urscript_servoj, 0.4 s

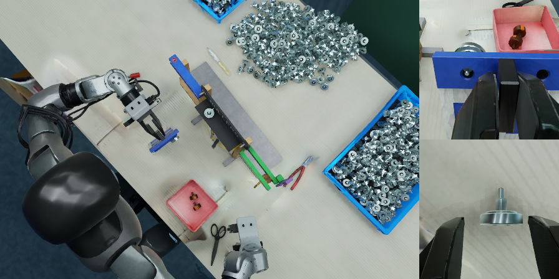R joints -15 -82 24 -14 22 49 51, 178 -306 20, 2 5 -100, 79 -62 -1, 38. L joints -29 65 -15 -17 -43 16 -71, 214 67 150, -9 -92 -37, -100 10 -1, 10. Camera 201 -133 1013, 11 12 -99, 72 -69 0
servoj([-0.2673, -1.4289, 0.4130, -0.2530, 0.3916, 0.8579, 0.8820]) # right
rq_move(138) # right
servoj([-0.5095, 1.1315, -0.2601, -0.2905, -0.7578, 0.2830, -1.2316]) # left
rq_move(224) # left

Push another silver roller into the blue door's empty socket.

servoj([-0.2825, -1.4045, 0.4367, -0.2273, 0.3674, 0.8481, 0.8744]) # right
rq_move(151) # right
rq_move(255) # left
